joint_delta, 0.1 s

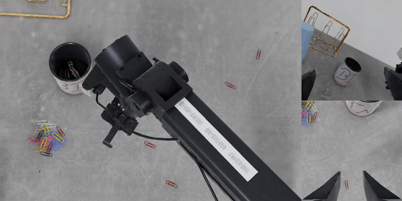R joints 40 117 109 -67 -3 -18, 342 -1 137, 14 20 -97, 85 -52 1, 29. L joints 0 3 16 -17 14 -34, 220 254 220, 96 -25 -10, -15 -81 56, 88. Camera 154 -3 868, 27 -6 -96, 0 -100 6

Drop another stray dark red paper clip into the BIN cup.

R500460348521516442501
